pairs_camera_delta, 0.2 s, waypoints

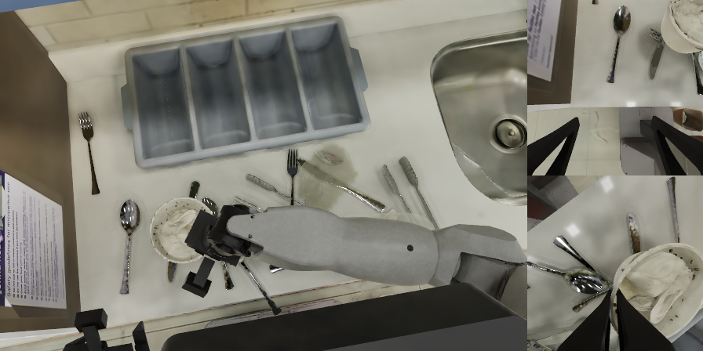R -106 133 901, -28 24 93, -88 -46 -15, 7. L -268 287 834, -8 -30 95, 99 -16 4, 89. Camera 991, 0 -29 -96

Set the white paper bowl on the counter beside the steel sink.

R: position x=-2 y=-2 z=-3 rotation rx=+0.6 ry=-0.6 rz=+0.0 grip=-7 | L: position x=+0 y=+0 z=+0
